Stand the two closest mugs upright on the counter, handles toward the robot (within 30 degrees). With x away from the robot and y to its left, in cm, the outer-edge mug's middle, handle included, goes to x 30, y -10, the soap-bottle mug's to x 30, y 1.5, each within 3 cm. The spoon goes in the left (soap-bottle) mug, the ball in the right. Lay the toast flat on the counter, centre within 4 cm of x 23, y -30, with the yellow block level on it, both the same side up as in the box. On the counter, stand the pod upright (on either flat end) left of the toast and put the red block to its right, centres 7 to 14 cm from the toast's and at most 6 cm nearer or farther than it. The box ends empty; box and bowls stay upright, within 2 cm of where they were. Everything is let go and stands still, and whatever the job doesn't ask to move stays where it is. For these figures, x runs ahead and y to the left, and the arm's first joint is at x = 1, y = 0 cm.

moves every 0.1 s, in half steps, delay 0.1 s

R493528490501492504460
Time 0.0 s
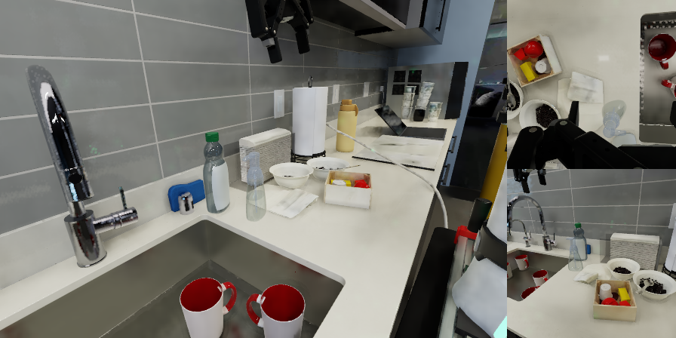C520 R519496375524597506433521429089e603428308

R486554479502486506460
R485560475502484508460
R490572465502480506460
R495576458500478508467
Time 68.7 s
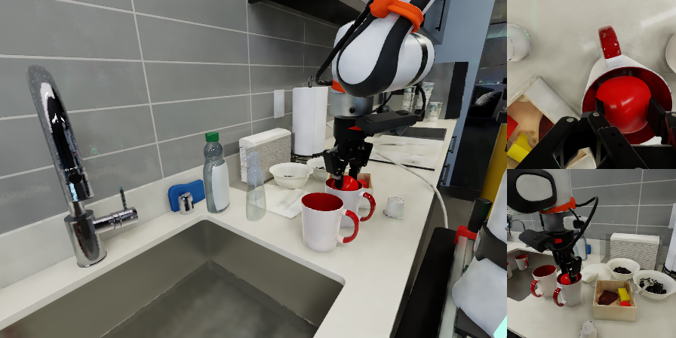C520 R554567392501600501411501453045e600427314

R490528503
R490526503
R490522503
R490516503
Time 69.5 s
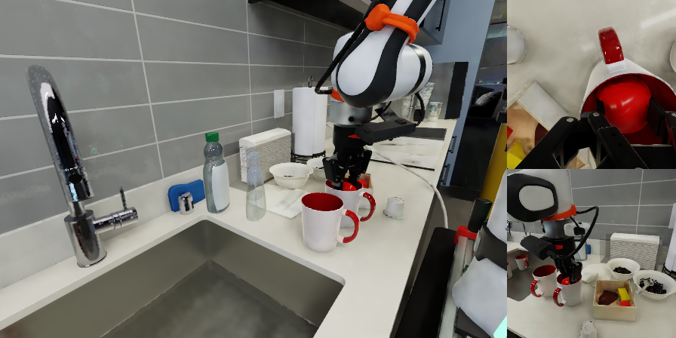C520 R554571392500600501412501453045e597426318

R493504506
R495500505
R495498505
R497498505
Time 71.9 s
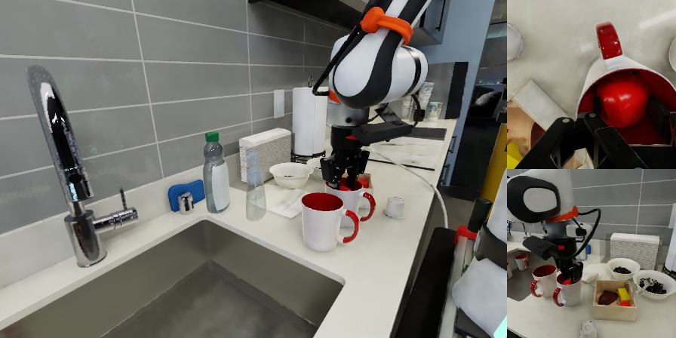C520 R553572392500600500412500453050e597426320

hold
hold
R500500500
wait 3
R503468495498500499485
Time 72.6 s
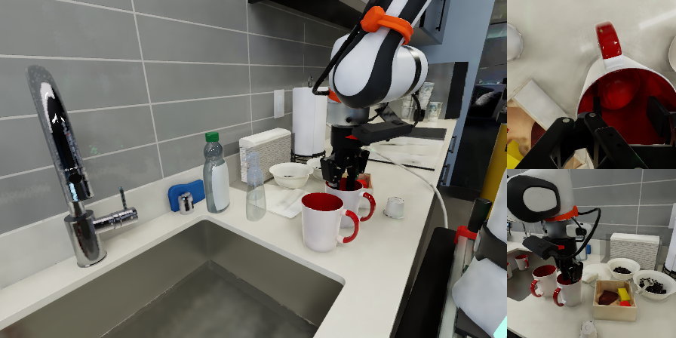C520 R553571392500600500412500453050e598426319

R508436490495500497485
R510396508500500500488
R513368525505498503500
R523396554512498507500
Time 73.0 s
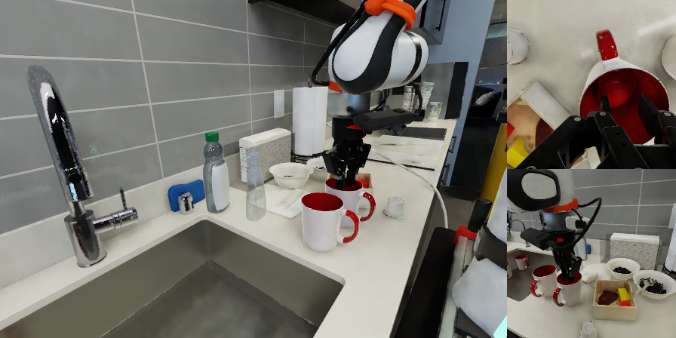C520 R554561392501600498412500453035e602427313

R533436574517496510500
R543478588519496509500
R538502579516496504500
R540518584515496502500
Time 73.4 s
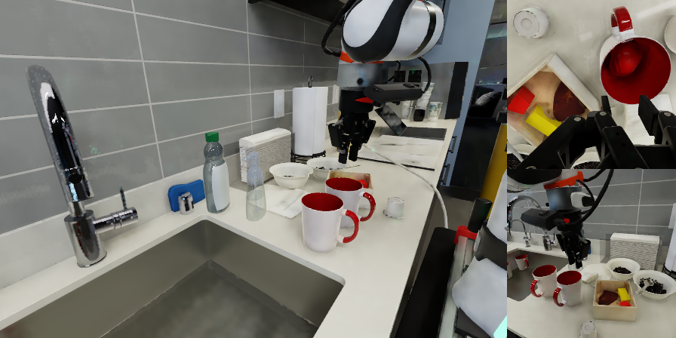C520 R559552401494600505413498451035e607429306

R542528590515496502500
R548534599515494502500
R539530582512496499500
R542532586512496499500
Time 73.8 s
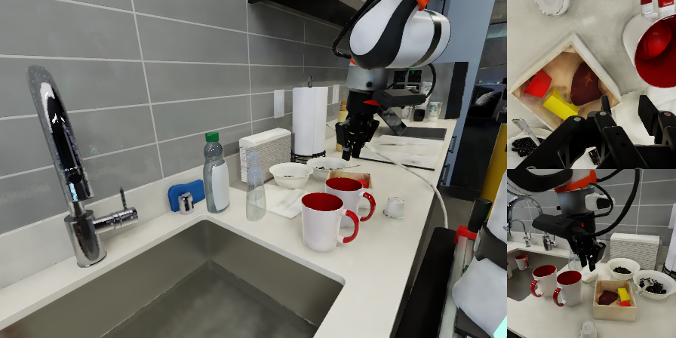C520 R564554411490599511413497450035e605428311

R543532590515494500500
R549534601515494502500
R539530581513496501500
R536532584511496501500
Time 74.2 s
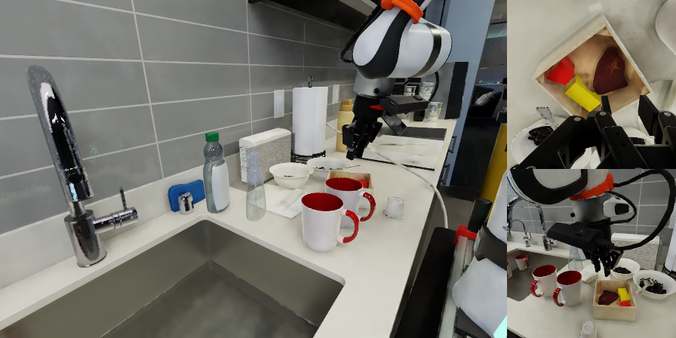C520 R571557421488598516415498448035e603427318

R530532585513496501500
R530532587513496503500
R531530581513496501500
R530530573510496499500
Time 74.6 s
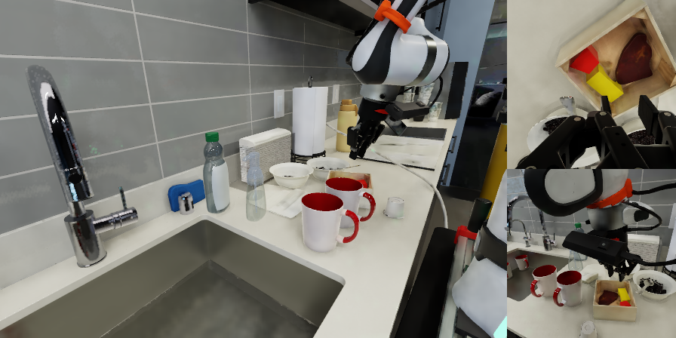C520 R575560429484597520416497446035e601427326

R526526565510496497500
R522524558507496496500
R521522552507498496500
R520518549507498494500
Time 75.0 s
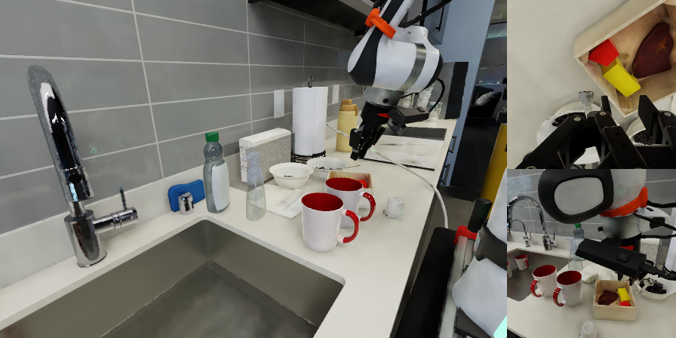C520 R578562435481596522417496445035e598427333

R521518544509500493500
R520516542509500493500
R519516540507500494500
R521516540506500492500
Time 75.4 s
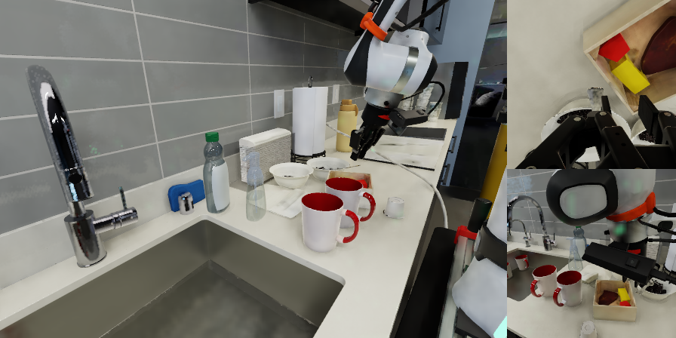C520 R579563438479595523417496444035e596428336

R520512534506500492500
R516512529506500490500
R513510525504500491500
R512508522504500493500
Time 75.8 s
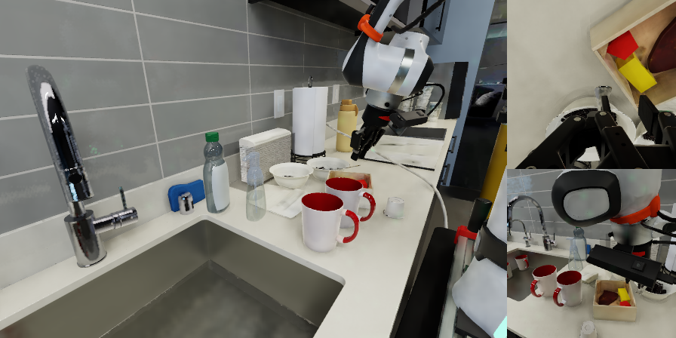C520 R580564439480595523417496444035e594428338

R512508522504502493500
R512508520504502493500
R511508518504502493500
R508508512503500495500
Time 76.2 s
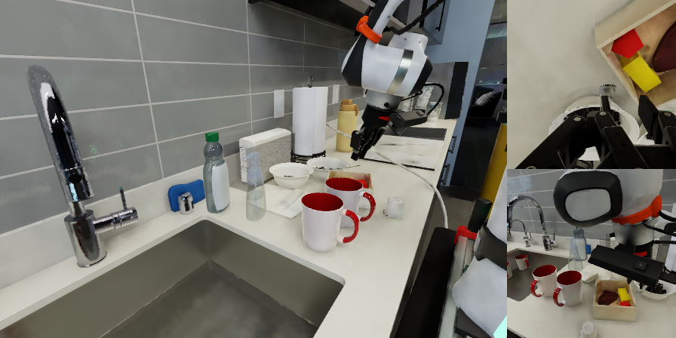C520 R581564441481595525417498444035e593428339

R504504507
R501502504
hold
hold
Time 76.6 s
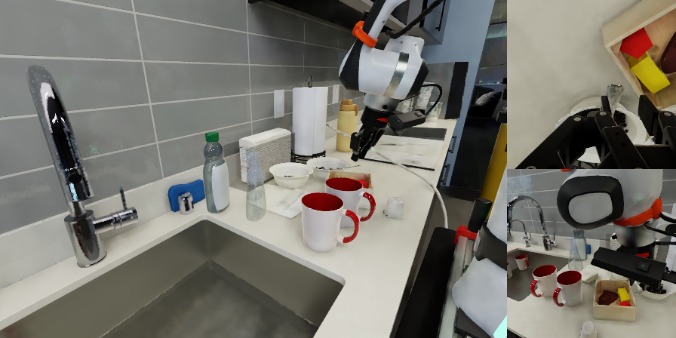C520 R582565442483595525417500444035e592429341

R499496498
R499496498
R499496498
R497496497
R497496497
R497496497
R497496497
R497496497
R499498496
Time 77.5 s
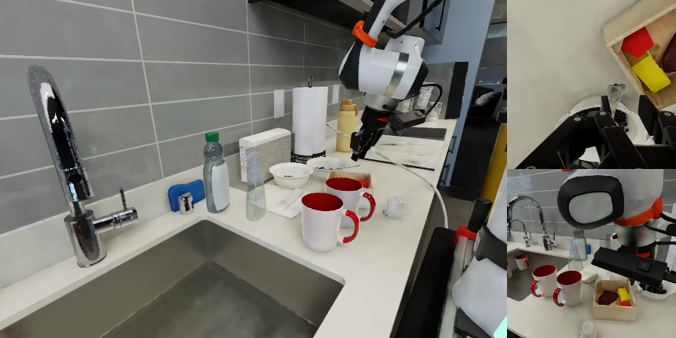C520 R582565442483595526417500444035e592429341

R499500496
R501502496
R501502496
R501502496
R502518499499500498516
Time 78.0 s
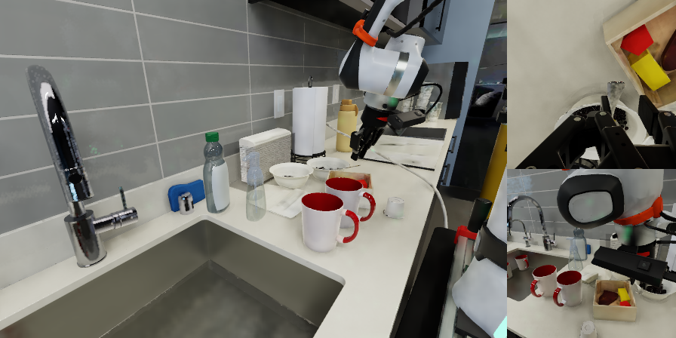C520 R582565443483595526417500444035e592429341

R501532504499500498516
R502538508499498498513
R501544512
R501542518500498494500
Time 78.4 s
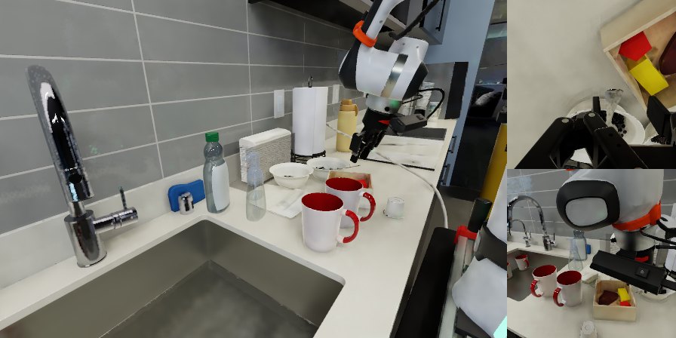C520 R582568441480595525418498443051e590429342

R500538523500498494500
R503534524500498494500
R504532524500500494500
R506530523
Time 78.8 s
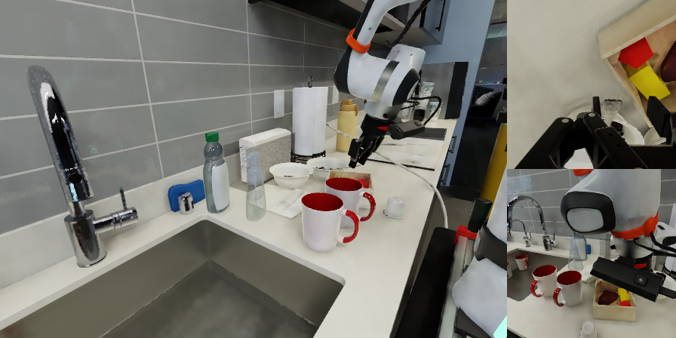C520 R581572441480595525418498442051e586430346

R506530523
R506524521
R506520521
R507516519
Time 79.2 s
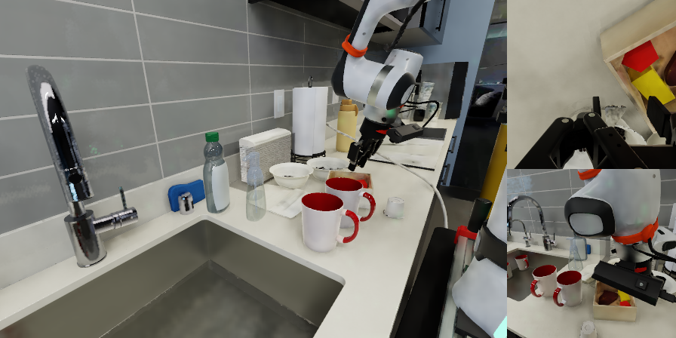C520 R581574442481595525418498442051e584431348

R507512517
R507510517
R505510517
R504510515
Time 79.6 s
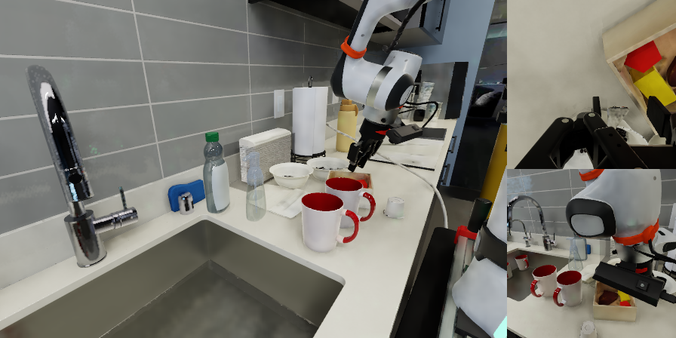C520 R581574443481595525418499443051e583432349

R505508511
R504506505
R503502503
hold
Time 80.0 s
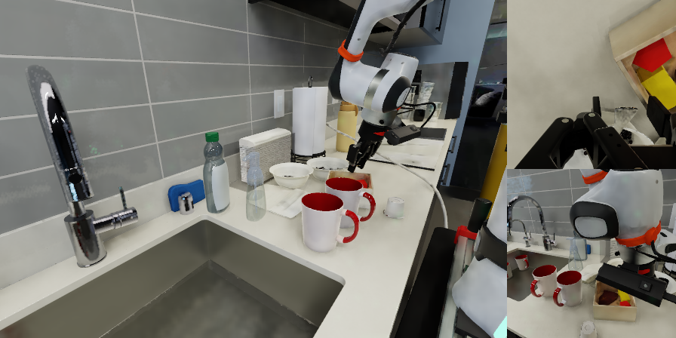C520 R582576444483595525418500443051e582433351

hold
R499496498
R499496496
R497496497
R497496497
R497496497
R497496497
R497496497
R497496497
R497498497
R499498496
R499500496
